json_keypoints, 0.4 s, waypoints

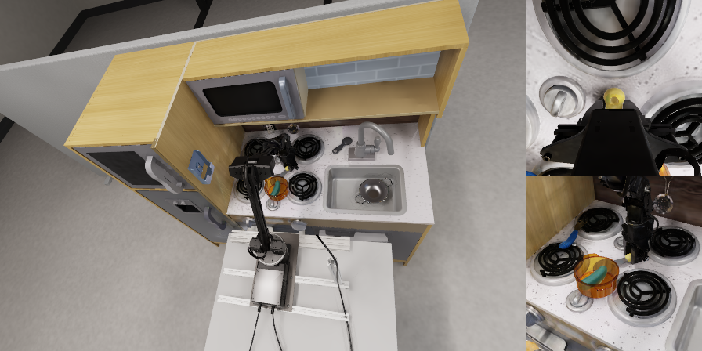R 336 -1 83, 0 0 -100, -57 -82 0, 21. Camera -198 -251 988, 45 32 -83, 16 -95 -28
{"arm": {"points": [336.4, -1.7, 203.0, 347.5, 15.6, 83.0, 324.4, -18.1, 83.0]}}

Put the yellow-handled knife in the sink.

{"arm": {"points": [335.6, -1.5, 228.3, 342.2, 6.9, 108.4, 330.8, -9.6, 108.3]}}
